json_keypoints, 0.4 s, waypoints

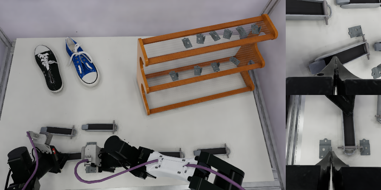R 159 139 63, -1 86 -51, 100 1 0, 2. L 203 249 34, 68 -46 -57, -23 -87 43, 0. Camera 7 2 1003, 41 -5 -91, -4 -100 4
{"right": {"points": [160.1, 36.2, 124.5, 148.4, 139.3, 63.2, 170.5, 139.4, 63.2]}, "left": {"points": [121.2, 304.6, 102.2, 200.2, 240.4, 38.0, 204.9, 257.9, 29.3]}}

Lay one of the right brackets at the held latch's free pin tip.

{"right": {"points": [160.8, 35.9, 116.1, 151.5, 139.3, 55.2, 171.5, 139.2, 55.3]}, "left": {"points": [117.3, 302.6, 98.4, 194.5, 240.6, 29.9, 198.6, 258.2, 21.4]}}
